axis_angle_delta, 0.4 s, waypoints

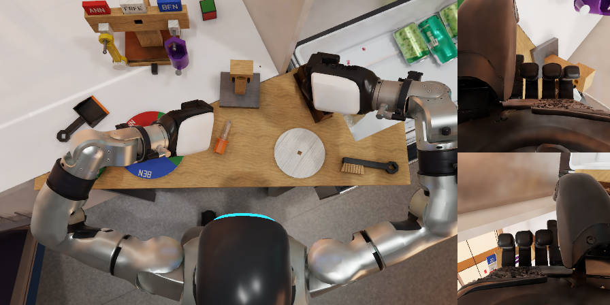R 374 -175 156, 40 0 -92, -20 98 -8, 34, tips -65 76 186, -70 127 192, -56 85 122, -74 95 116, -93 101 109. L 288 124 85, 38 10 -92, 10 98 14, 47, tips -25 -62 198, -26 -130 204, -29 -83 134, -49 -87 131, -70 -93 128. Camera 81 27 878, 18 0 -98, -1 -100 0

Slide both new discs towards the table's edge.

right position: -2.1 0.3 -1.1; rotation: -0.32 0.76 -0.57 13.4; gripper: 4.9; thumb: 0.0 -0.3 0.1; index: 0.0 0.3 0.1
left position: 1.2 5.5 0.4; rotation: 0.45 0.61 0.65 13.0; gripper: 6.0; thumb: 0.0 0.1 0.0; index: 0.0 -0.2 0.0
